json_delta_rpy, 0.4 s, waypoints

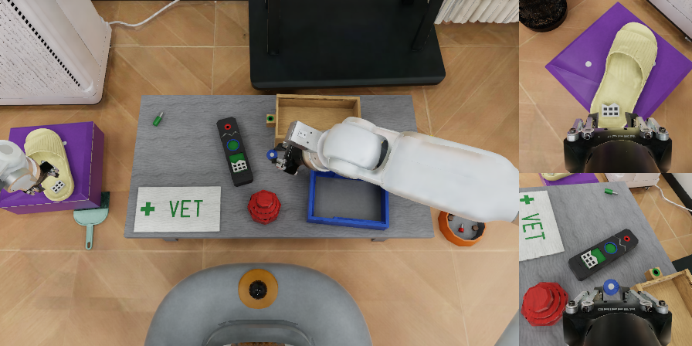R 499 -40 378, 33 42 -84, 92 -35 19, 25. L 490 592 210, 19 22 -95, 77 -64 1, 46. Camera 155 -4 1198, 34 0 -94, -1 -100 0

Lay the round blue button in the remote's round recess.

{"right": {"position": {"x": 52.3, "y": 87.0, "z": -7.1}, "rotation": {"roll": 0.4, "pitch": 6.6, "yaw": 15.0}, "grip": 0.00}, "left": {"position": {"x": -1.2, "y": 0.7, "z": -2.0}, "rotation": {"roll": 0.4, "pitch": 0.2, "yaw": -0.1}, "grip": 0.46}}
